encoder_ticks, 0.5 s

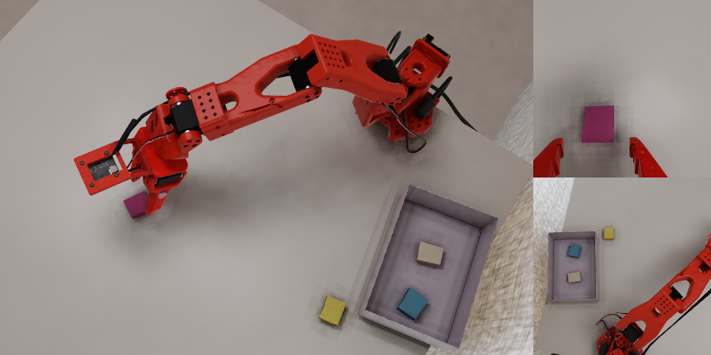R joints 31 52 -37 48 100, 294 -170 40, 44 -24 -86, -42 -91 4, 41. Camera 358 96 766, -23 -20 -95, -66 75 0
2402,2642,1630,2599,3188,41

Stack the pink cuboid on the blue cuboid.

2399,2716,1573,2585,3199,42
